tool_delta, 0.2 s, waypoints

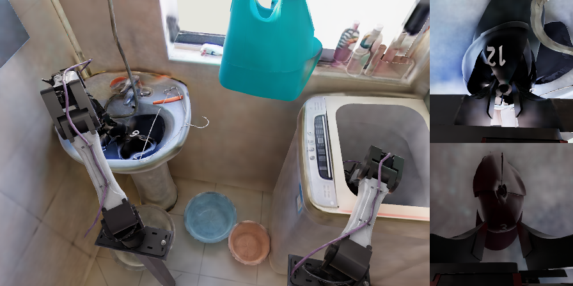R 535 1141 505, 10 96 26, 98 -4 -20, 61. L -422 809 668, 11 98 15, 78 -18 60, 31. Camera 1288, 0 80 59, 100 0 0

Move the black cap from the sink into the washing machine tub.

R494500502500499499460 L499498498502499499469
